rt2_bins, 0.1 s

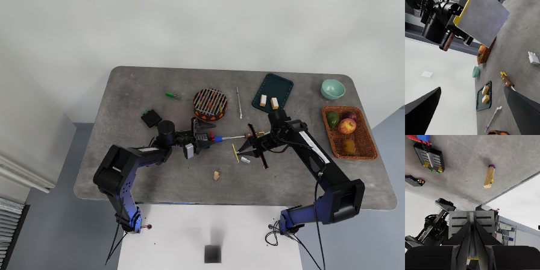R 240 -105 195, -7 77 -63, -92 -30 -26, 5. L 318 -3 195, 17 -98 -5, -27 0 -96, 86. Camera -126 47 979, 49 -1 -87, 1 -100 2

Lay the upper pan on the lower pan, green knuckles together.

0 129 123 128 125 119 131 255 141 129 126 133 129 136 0
